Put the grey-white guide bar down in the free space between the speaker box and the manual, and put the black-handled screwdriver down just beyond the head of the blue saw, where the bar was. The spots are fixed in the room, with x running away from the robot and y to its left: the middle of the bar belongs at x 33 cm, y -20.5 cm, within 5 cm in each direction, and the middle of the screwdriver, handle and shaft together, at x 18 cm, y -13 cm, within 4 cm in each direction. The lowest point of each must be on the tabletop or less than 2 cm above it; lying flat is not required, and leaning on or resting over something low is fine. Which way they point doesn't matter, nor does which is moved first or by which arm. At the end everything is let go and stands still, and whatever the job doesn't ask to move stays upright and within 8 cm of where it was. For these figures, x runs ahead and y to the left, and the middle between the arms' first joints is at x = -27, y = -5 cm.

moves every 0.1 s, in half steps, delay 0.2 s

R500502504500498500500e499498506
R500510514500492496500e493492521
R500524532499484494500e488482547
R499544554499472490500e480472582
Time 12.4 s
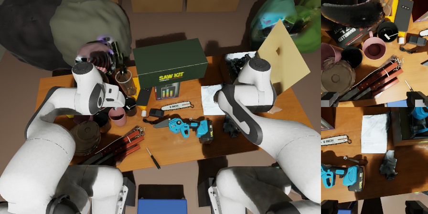C562 R583706356501600501600499501078e582620241 L436707354500600499600500498078e432621239

R497568574498460488500e473464620
R495592592496450485500e472462656
R485614601493440489500e479468685
R472636607491432493500e490478710
R456656607492426499500e504494726
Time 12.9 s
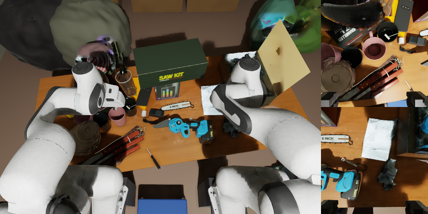C562 R581714365506600504598493520078e580617254 L436707354500600499600500498078e432621239

R438670605493420507500e521514736
R419680597496418518500e539536739
R401682586499420526500e552558732
R382674576504422535500e567578720
R369656568511428544500e584596702
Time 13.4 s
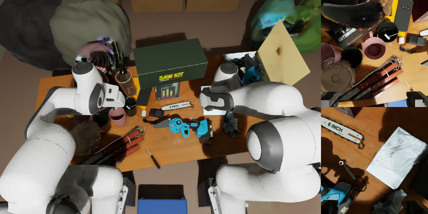C562 R571740381503600504578495562078e581616288 L436707354500600499600500498078e432621239

R363634562516436548500e592608681
R366608558520446551500e596616655
R372582553524456549500e595618631
R387556550526466548500e590614606
R404536546525474543500e580602583
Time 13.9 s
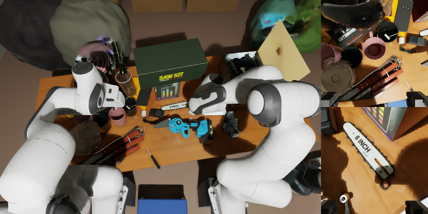C562 R548765390477597507546504589078e591630319 L436707354500600499600500498078e432621239

R427522539522482535500e569586561
R450512530517488526500e551566541
R471508521510492517500e537544525
R484504512507494511500
R491500509505498507500
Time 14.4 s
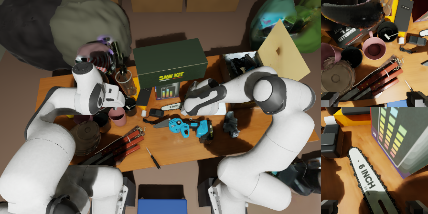C562 R533771396456589514533501594078e601644332 L436707354500600499600500498078e432621239

R493498505503498504500
R494498503
R494500501
R496500501
hold
